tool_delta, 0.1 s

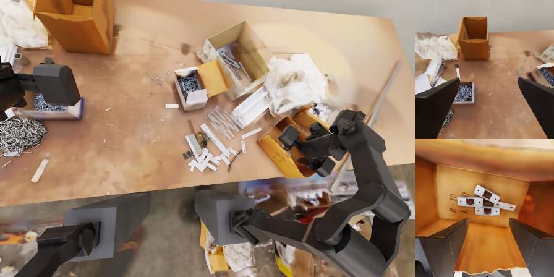R 401 561 94, 1 100 0, 76 0 -65, 60. L -263 339 199, -3 63 77, 100 0 4, 86. Camera 630, 17 96 23, 98 -17 0

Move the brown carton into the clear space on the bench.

R500501455500500481461 L500500500500500500500
